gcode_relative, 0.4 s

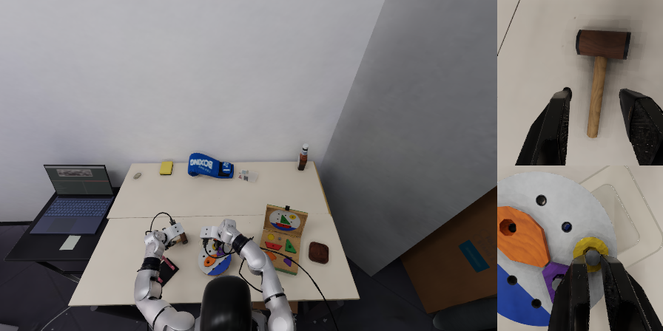R 334 88 102, 0 39 -92, 100 -3 -1, 11. L 377 296 74, 43 -12 -90, -79 -54 -30, 36. Camera -62 -44 1023, 69 -2 -73, -3 -100 0

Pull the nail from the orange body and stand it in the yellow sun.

T1 G91 G1 X0.8 Y0.7 Z-1.8 A-0.1 B-0.6 C0.2 S0.0
T2 G91 G1 X0.0 Y0.0 Z0.0 A0.0 B0.0 C0.0 S36.2
